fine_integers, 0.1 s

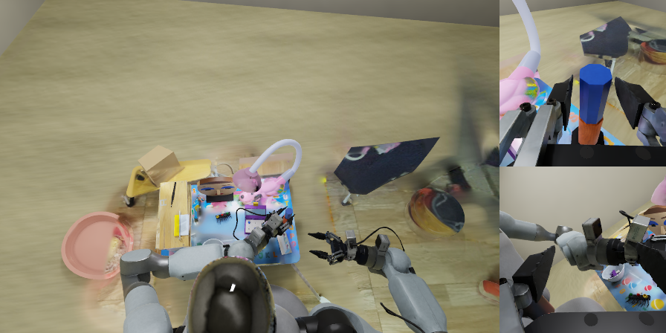R 261 -242 289, 27 96 11, 81 -17 -56, 82. L 426 -208 141, 62 -71 -33, -75 -66 1, 43. Camera 42 -32 1288, 47 -2 -88, -7 -100 -1
26092,-24225,28950,-14541,-5268,-10054,8195,42633,-20844,14098,20324,-9149,14354,4294

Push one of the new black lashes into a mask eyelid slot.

26110,-24221,28958,-14546,-5271,-10041,8202,41602,-19748,16859,20340,-9200,14353,4794
